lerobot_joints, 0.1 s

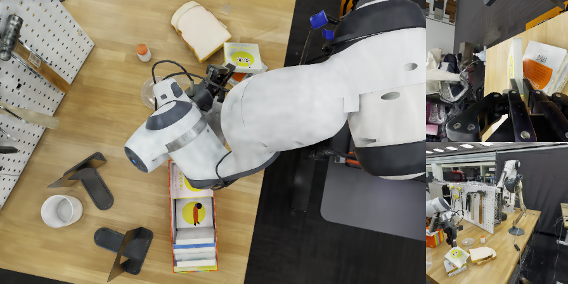R joints 27 51 -10 -97 -31 96 47, 483 -6 101, -42 -78 -46, -4 52 -85, 12. Camera 455 297 1063, 3 -13 -99, -98 -21 0
{"j1.pos": 27.5, "j2.pos": 51.3, "j3.pos": -9.6, "j4.pos": -96.7, "j5.pos": -30.8, "j6.pos": 95.8, "j7.pos": 46.8, "grip.pos": 14}

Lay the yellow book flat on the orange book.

{"j1.pos": 27.0, "j2.pos": 52.9, "j3.pos": -9.3, "j4.pos": -94.5, "j5.pos": -28.6, "j6.pos": 93.4, "j7.pos": 47.0, "grip.pos": 0}
